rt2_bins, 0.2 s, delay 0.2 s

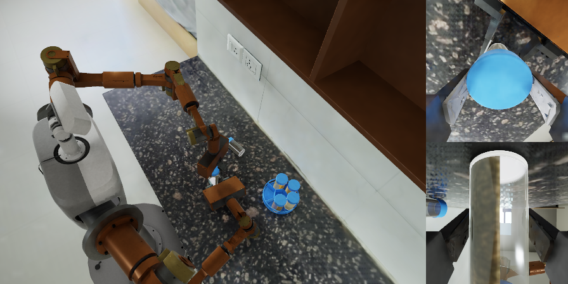R 370 -70 42, 8 92 -39, -100 9 -1, 42. L 369 -71 118, 1 0 -100, -90 -44 -1, 46. Camera 73 -543 1185, 29 46 -84, 85 -52 0

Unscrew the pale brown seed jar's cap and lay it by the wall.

0 128 128 128 128 128 128 66 140 150 137 127 126 130 254
